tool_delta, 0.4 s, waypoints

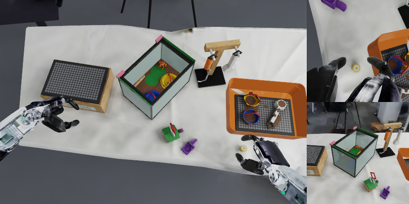R 268 717 136, -33 83 44, 35 -33 88, 38, tips 20 -8 149, 13 54 147, 0 30 93, -13 21 91, -33 33 92. L -230 661 221, 76 64 11, -15 0 99, 34, tips 19 9 148, 29 64 138, 28 31 78, 40 30 74, 52 31 72. Camera 770, 0 93 37, 100 0 0

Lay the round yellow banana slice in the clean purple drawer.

R475504499517506544497 L500500500500500500503t500501500i500500500
